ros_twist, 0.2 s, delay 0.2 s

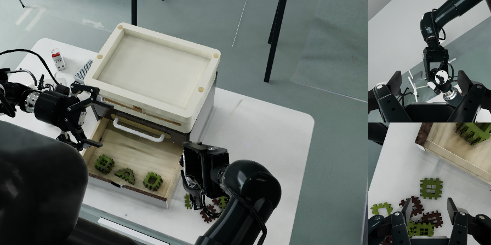R 339 -144 71, 0 3 -100, 89 46 1, 61. L 299 55 455, -2 -100 1, -82 1 -57, 88. Camera 7 -235 1115, 47 17 -86, 35 -94 0

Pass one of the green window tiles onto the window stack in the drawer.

right_twist: {linear: {x: 0.001, y: 0.003, z: -0.041}, angular: {x: 0.00, y: -0.01, z: 0.02}}
right_gripper: {position: 0.061}
left_twist: {linear: {x: 0.000, y: 0.000, z: 0.000}, angular: {x: 0.00, y: 0.00, z: 0.00}}
left_gripper: {position: 0.088}
